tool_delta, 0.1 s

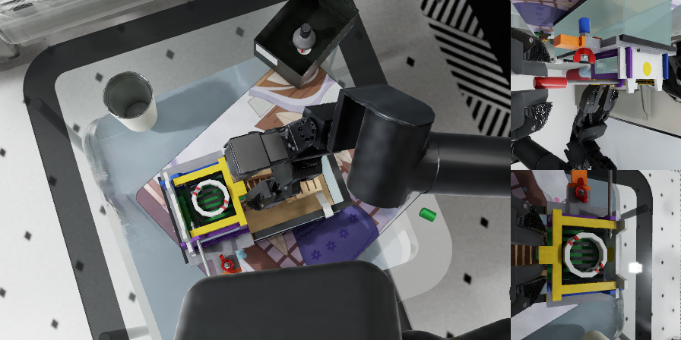R -12 989 190, -47 87 -16, -33 -1 94, 22. L -53 998 -25, 45 0 89, -1 -100 1, 15. Camera 1174, 0 98 21, 100 0 0

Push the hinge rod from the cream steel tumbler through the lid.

R500500500500500500478 L515500513500500500485
